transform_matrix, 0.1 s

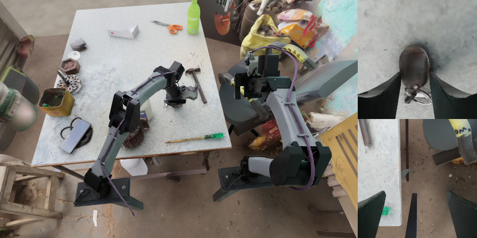R 307 -333 199, 65 0 -76, 0 -100 1, 86. L 411 -32 20, 1 -34 -94, -98 20 -9, 39. Camera -158 -12 861, 48 -3 -87, -9 -100 -2
right matrix: 0.759 0.002 0.652 0.307 0.005 -1.000 -0.003 -0.333 0.652 0.005 -0.759 0.199; gripper: 0.086
left matrix: -0.220 -0.975 0.013 0.411 -0.917 0.202 -0.345 -0.032 0.333 -0.088 -0.939 0.020; gripper: 0.039

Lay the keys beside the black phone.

right matrix: 0.759 0.002 0.651 0.307 0.005 -1.000 -0.002 -0.333 0.651 0.005 -0.759 0.199; gripper: 0.087
left matrix: -0.196 -0.980 0.023 0.410 -0.920 0.176 -0.351 -0.028 0.340 -0.090 -0.936 0.028; gripper: 0.025
